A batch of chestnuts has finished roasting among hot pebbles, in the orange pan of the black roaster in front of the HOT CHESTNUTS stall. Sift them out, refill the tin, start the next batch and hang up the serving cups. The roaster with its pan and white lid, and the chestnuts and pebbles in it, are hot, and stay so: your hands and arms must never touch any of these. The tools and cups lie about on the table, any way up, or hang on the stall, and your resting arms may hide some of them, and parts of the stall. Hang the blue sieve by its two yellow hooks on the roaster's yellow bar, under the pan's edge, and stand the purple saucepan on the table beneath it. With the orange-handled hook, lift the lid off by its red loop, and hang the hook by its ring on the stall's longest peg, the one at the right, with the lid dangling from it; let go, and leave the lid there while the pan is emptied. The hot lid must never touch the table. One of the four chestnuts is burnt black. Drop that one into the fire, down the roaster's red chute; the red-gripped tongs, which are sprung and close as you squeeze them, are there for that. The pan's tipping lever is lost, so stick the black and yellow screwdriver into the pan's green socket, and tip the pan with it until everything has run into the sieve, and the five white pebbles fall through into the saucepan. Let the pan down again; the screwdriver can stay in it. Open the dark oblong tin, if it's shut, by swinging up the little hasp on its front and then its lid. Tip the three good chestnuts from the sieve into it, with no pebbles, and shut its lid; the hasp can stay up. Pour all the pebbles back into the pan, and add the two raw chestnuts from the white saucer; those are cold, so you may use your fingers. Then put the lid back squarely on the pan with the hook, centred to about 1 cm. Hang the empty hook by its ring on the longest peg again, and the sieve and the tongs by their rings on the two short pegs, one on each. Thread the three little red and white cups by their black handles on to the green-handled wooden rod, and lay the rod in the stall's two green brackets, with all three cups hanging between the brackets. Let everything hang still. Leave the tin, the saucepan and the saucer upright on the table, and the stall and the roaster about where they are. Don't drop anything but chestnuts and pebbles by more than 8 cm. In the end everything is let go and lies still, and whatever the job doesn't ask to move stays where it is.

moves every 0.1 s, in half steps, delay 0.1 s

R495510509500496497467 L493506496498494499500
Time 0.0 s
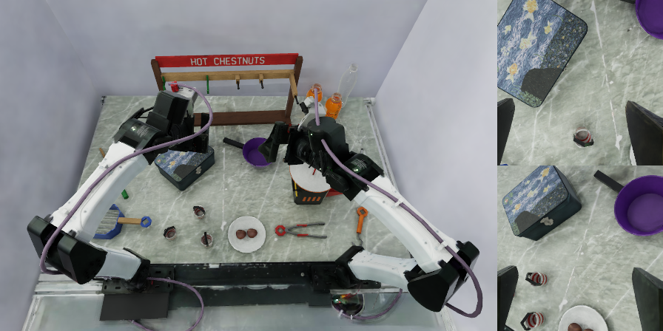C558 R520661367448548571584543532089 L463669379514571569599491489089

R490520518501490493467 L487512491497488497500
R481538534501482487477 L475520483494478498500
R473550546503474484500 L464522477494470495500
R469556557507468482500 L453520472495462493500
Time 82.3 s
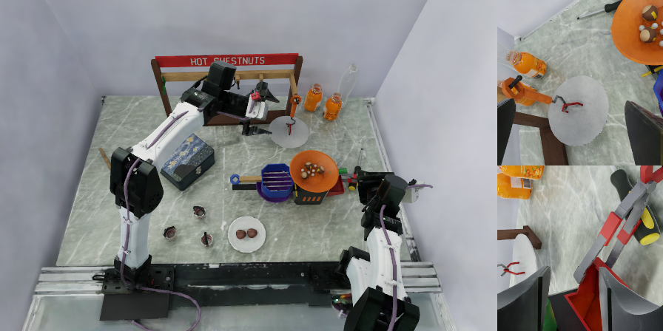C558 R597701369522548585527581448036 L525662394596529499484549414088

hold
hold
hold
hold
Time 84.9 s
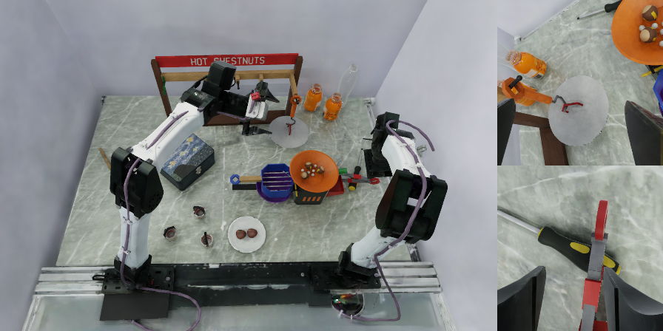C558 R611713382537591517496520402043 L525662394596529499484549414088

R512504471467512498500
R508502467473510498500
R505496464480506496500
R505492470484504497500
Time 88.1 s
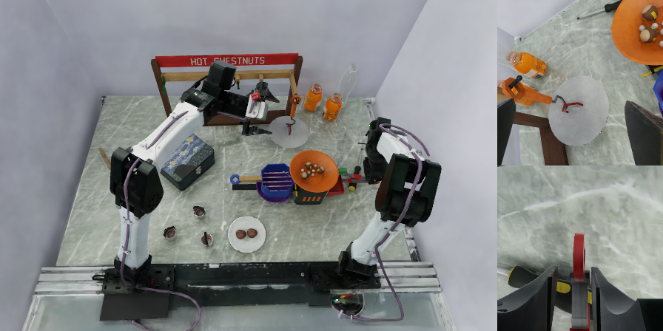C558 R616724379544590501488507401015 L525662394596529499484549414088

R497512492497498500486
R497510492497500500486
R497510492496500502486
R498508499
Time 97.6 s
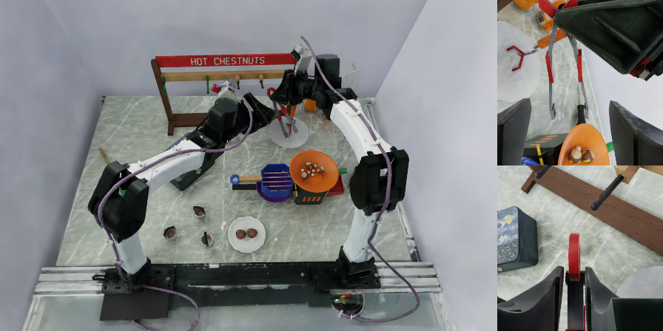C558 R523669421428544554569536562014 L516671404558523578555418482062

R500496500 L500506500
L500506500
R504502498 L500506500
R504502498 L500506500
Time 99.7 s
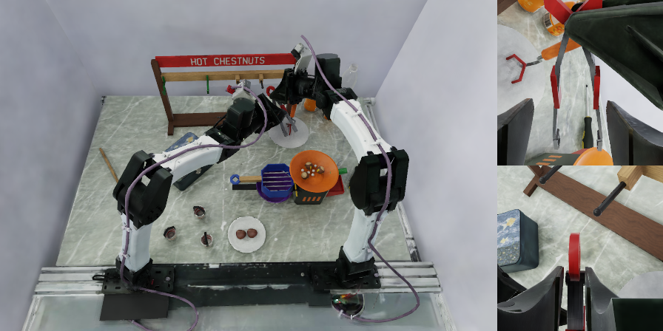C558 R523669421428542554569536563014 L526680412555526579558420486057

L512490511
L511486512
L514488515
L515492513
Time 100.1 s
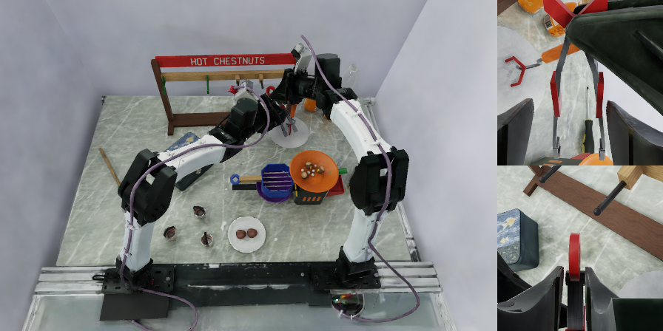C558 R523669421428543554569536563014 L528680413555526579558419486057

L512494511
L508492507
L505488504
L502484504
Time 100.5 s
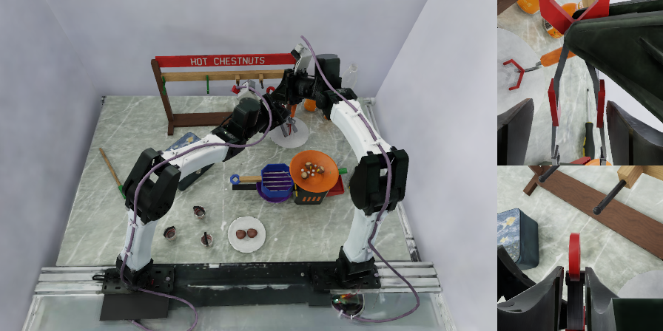C558 R523669421428543554569536563014 L529681414555526579558420486057

L502484504
L503486503501498498460
L502492501501500498460
L500498500500500500460
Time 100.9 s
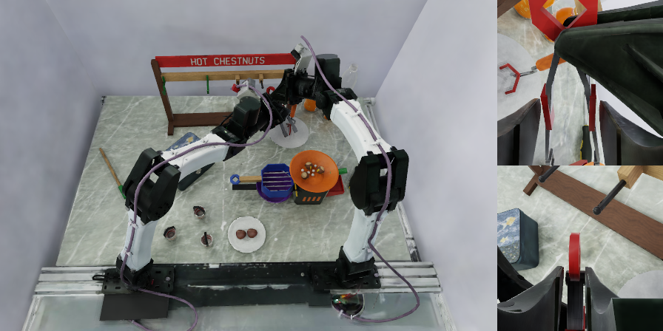C558 R523669421428543554569536563015 L529680414554525580558419487035

L503492497501502498477
L503492497501502498478
L503492497501502498478
L503492497
L501492498
L501492498
L501492498
L501492498
L501492498
L501492498
L501492498
L501494498
L501492498
L501494498
L501494498
L501494498
L501494498
L501494498
L501494498
R500500500500500500526 L501494498
R500500500500500500526 L501494498
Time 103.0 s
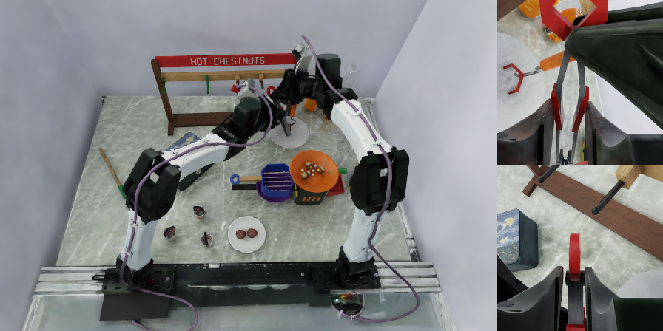C558 R523669421428542554569536563015 L529681414553526581558419487023

R500500500500500500524 L500494500
L496504502
L492510503
L489512504
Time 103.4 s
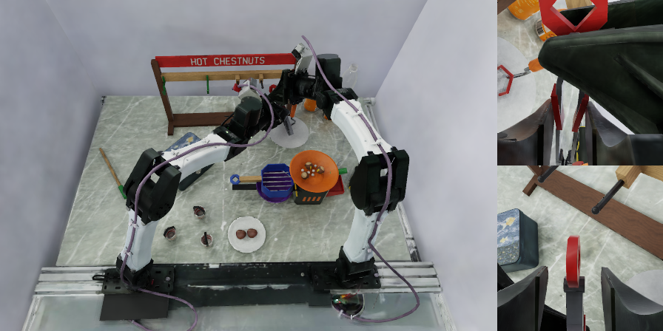C558 R523669421428543554569536563040 L530678414555523580556419485023

L492512503
R510490495 L493512502
R519480487 L496510499
R533466478 L496510499
R543450469 L496510499
R560436470503502500520 L496510499
R568432474503504500520 L496508499
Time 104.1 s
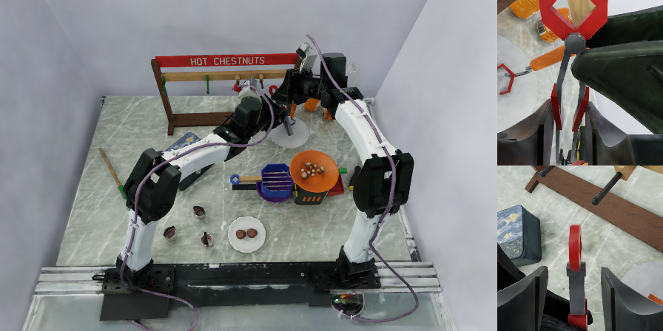C558 R527666418428543554569538561042 L530679414555524580557419485023

R559452512497514500514 L495506503503498505490
R547470546495522503500 L492508506508496509490
R529486549495520503500 L492508506508496509490
R526516562489522504500 L486512509514492515490
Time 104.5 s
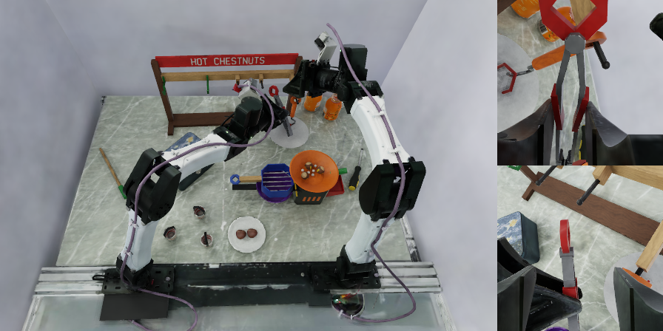C558 R535656419431541560573538557059 L530679414555524580558420485023

R526538568485526502500 L483516514521488521490
R524530558486522501500 L477520520530482529490
R520520541492516501500 L473524525536478534490
R514508523496510499500 L472524526541478535490
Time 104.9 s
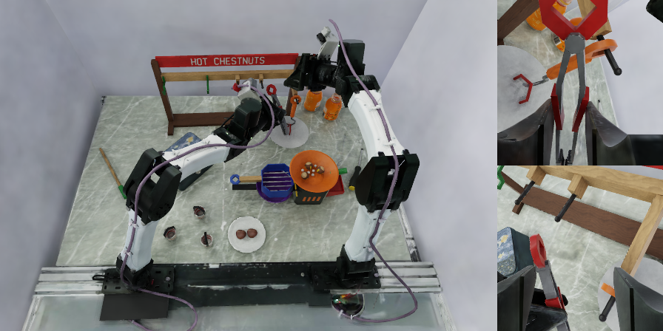C558 R537659426436544563577542548059 L527680416549522584565426482023

R511504518498506499500 L475526526544476538490
R511502518 L474534527544476541490
R511504518 L471540530543474542490
R510506516 L472552532541474544490
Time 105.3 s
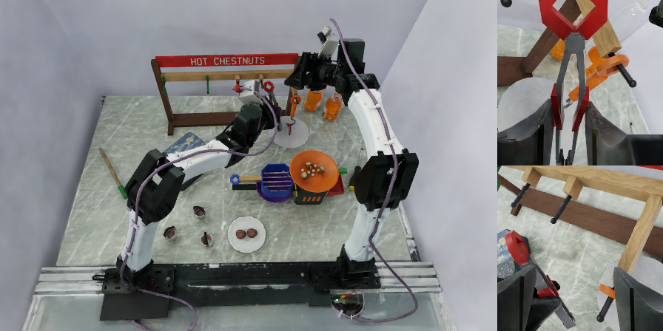C558 R538658427437545564578543547059 L524678418539511592577442475023

R506512511 L471562530538474544490
R502510507 L472562529537474546490
R499504502 L473556525537474543490
L480544517529480533490
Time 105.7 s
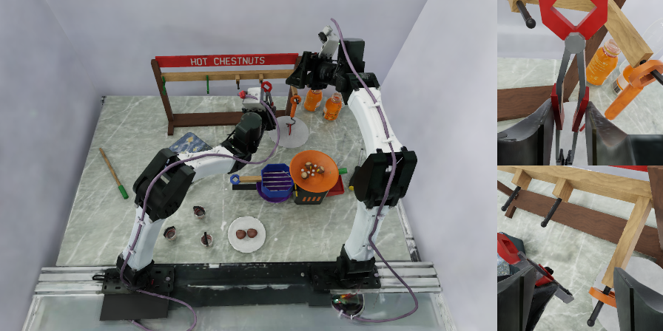C558 R539660429439546564579543545059 L520681422528499596589462474023

R498494499 L481540513526482531490
R498494499 L484540510522484527490
R498494499 L485542508522484527490
R498494499 L489550506516486524490
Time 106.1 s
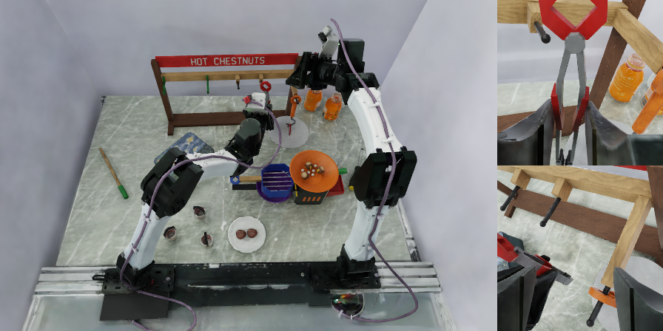C558 R539660429439546564579543545059 L518681424521489597594477477023

R498494499 L489552506516488524490
R498494499 L489550506516488524490
R498494499 L490546505514490520490
R498494499 L493544502510492516490
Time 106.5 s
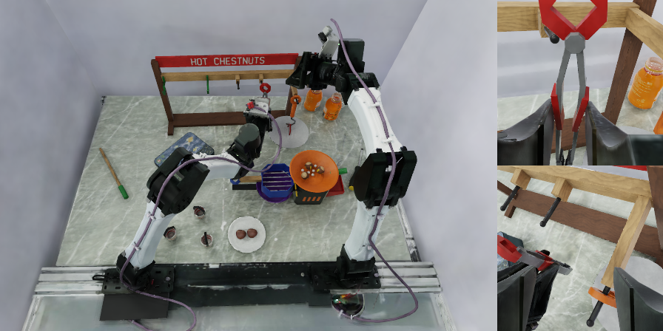C558 R539660429439546564579543545059 L516683425518481597597488480023

R498494499 L497540500504494511490
R498496499 L498536499502496507490
R498496499 L498538499499496507490
L501542498498498506490
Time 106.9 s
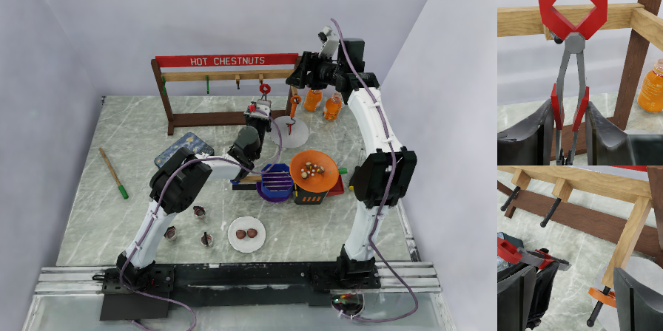C558 R539660429439546564579543545059 L516683425516478596598491481023

L501542498496498507490
L504534498496500505490
L503520497
L501506496
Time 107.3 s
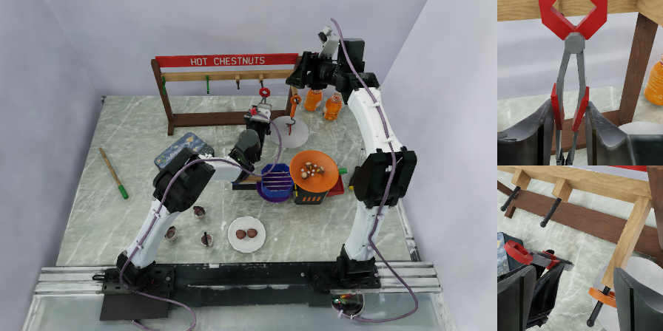C558 R539660429439546564579543545059 L516687425516480597598494483023

hold
hold
hold
L500496500
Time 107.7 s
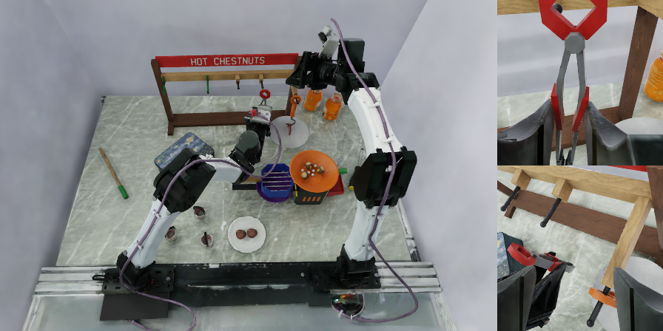C558 R539660429439546564579543545059 L516688425516480597598494483023

L500496500
L500496500
L500496500
L500496500
L500496500
L500496500
L499500510501498496490
L500504518501496493490
L502508525502496491490
L502508531502494489490
L505506531503496487490
L502500528503496487490
L500496527503494487490
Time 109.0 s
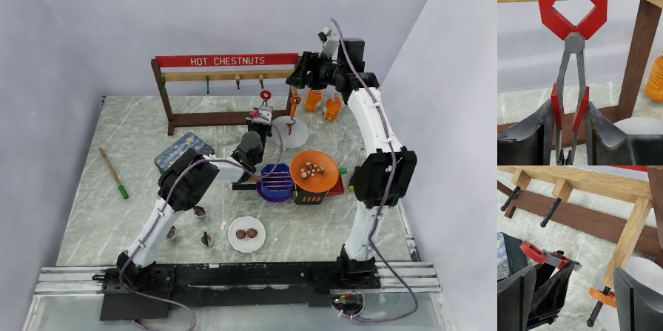C558 R539660429439546564579543545059 L517692427514480597598492484023

L498494530505494486490
L496494529505494488490
L495494524504496490490
L491494519504496493490
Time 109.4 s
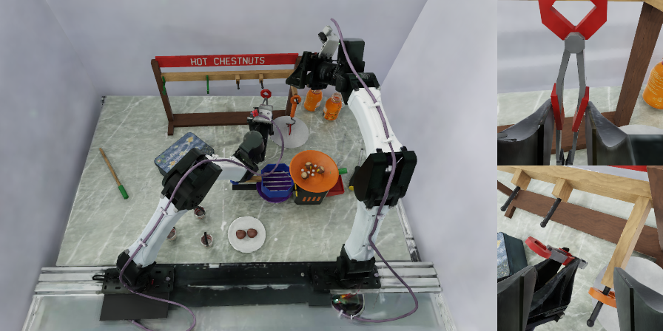C558 R539660429439546564579543545059 L518692429512479597598488485023

L491490516504496493490
L491490516502496494490
L493490518502498494490
L493492515
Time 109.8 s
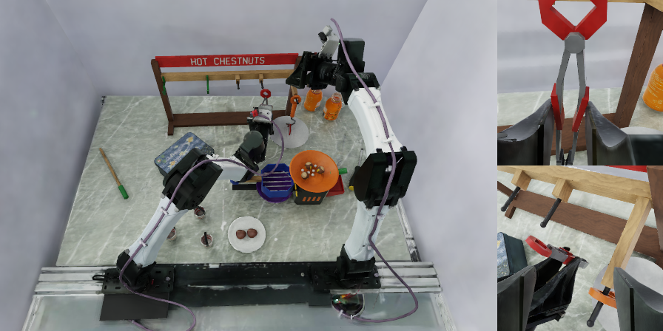C558 R539660429439546564579543545059 L518692430511478597598487486023

L494498510
L499502504
L504504498
L507502498
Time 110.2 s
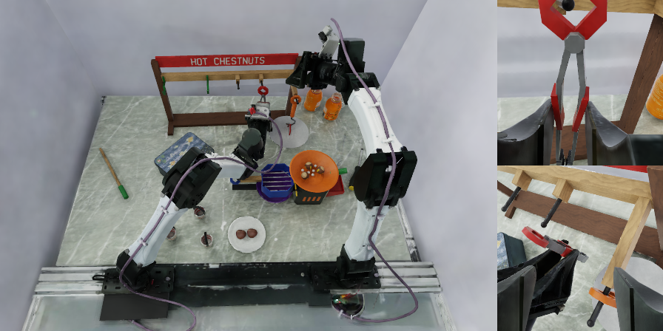C558 R539660429438545564579542545059 L516691432509477597598485487022

L505502497
L505500497
L504500498
L504502498
L504502498
L504502498
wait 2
L502502504
L501502508
L499502513502500501490
L500502516
L497506519
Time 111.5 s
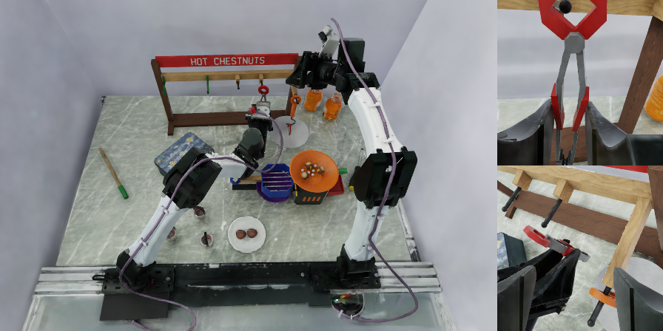C558 R539660429438545564579542545059 L517691432510477597598484487022

L494506522
L492506525
L489506528
L491510529
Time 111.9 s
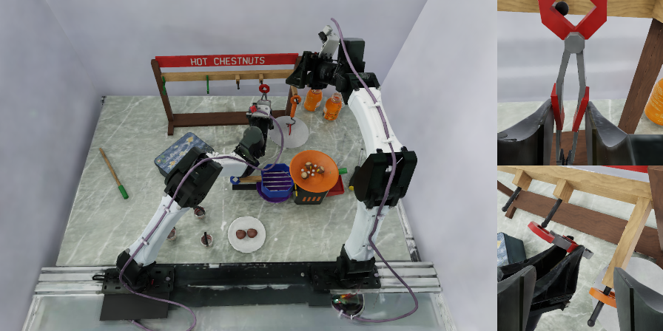C558 R539660429438545564579542545059 L517691434510476597598484486022

L490514533
L488518535
L487520534
L487522531496500505490
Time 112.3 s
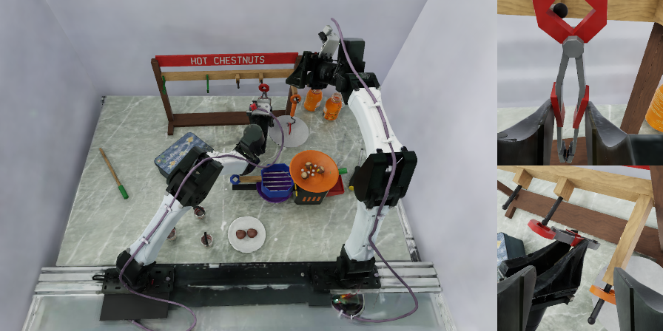C558 R539660429438545564579542545059 L517691437510475596598484486022

L489518528
L493512523
L494514522
L493512518
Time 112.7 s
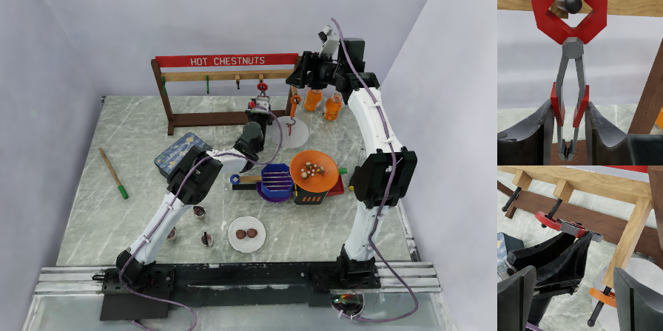C558 R539660429438545564579542545059 L517693441510476597598485486022

L493508515
L492504509
L492506509
L492506509
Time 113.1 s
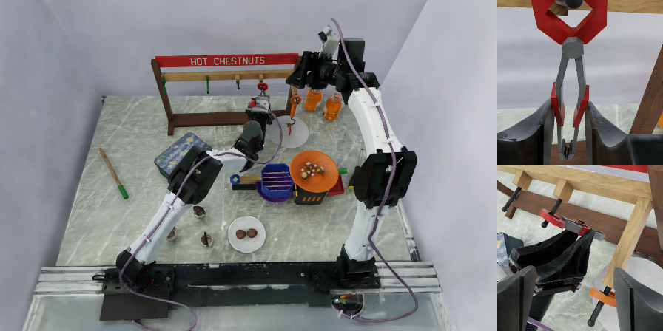C558 R539660429438545564579542545059 L517694442510476597598485486022

L492504509
L492504506
L493504505
L496504502
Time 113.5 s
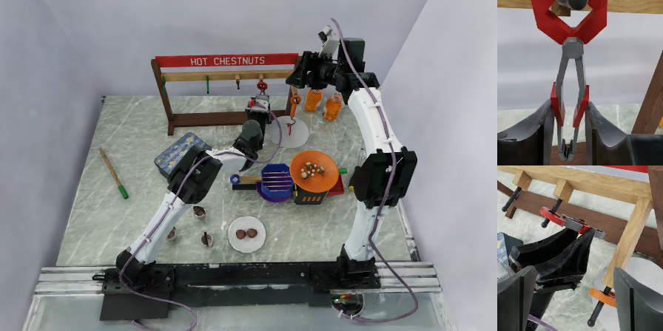C558 R539660429438545564579542545059 L516694443511476596598485485022

L496504502
L496504502
L496504502
L496504502
L496504502
L496504502
L496504502
L496504502
L496504502
R514510493497504497500 L497504500499498502534
R528518490493508496500 L497504500499498502534
R549534477487516494500 L496508489493498502531
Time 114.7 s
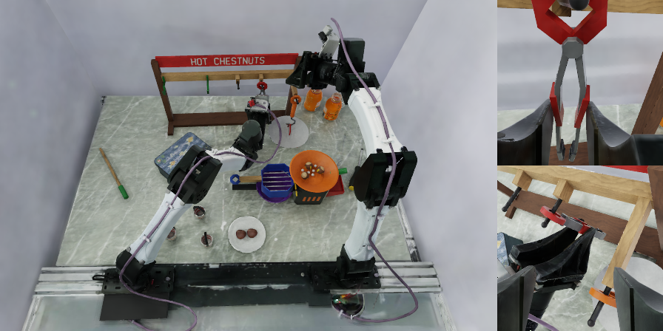C558 R539660429439545564579543545059 L516694443511476597598485486039

R572550470479522490500 L500506476489500501500
R565548474481520489500 L505504473489502501500
R566554473478522489500 L507494461486502501500
R567566468475522486500 L510464453490504496500
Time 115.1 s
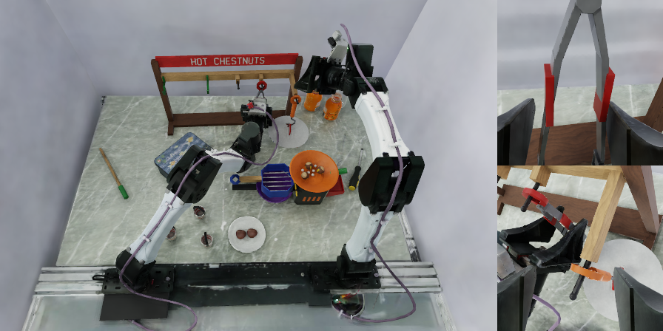C558 R548662426445550567583543536059 L513704442509487599599489489055

R572580460471522485500 L510446445490504494500
R579584458468524482500 L511438438488504492500
R579584455468524482500 L517446432484504494500
R576586452466522481500 L516460427480504496500
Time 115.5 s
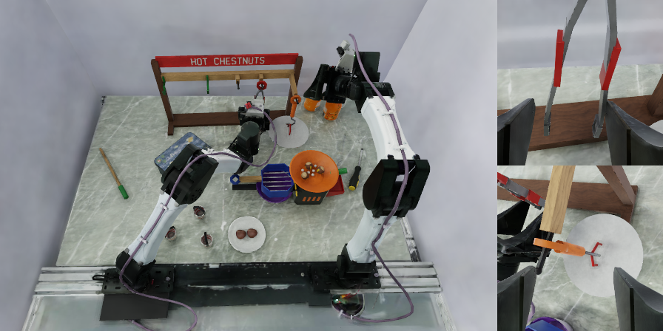C558 R556670422454559566588542524059 L511703438509495600599488491055

R576588447465522483500 L522456423478512494533
R577590445463522481505 L522446423480518493533
R576590444463522481500 L523434422481524489523
R574588442463522481500 L529420421483530486500
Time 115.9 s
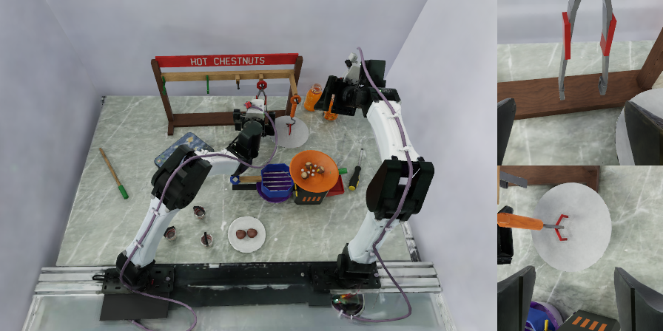C558 R566679418464570562592539509062 L511702430511507599599486491088

R573588441463522481500 L537416418483536486500
R572586438465520483500 L543422418483540486500
R574586437463520481500 L542428415482542487500
R575584435462520483500 L542434412481544486500
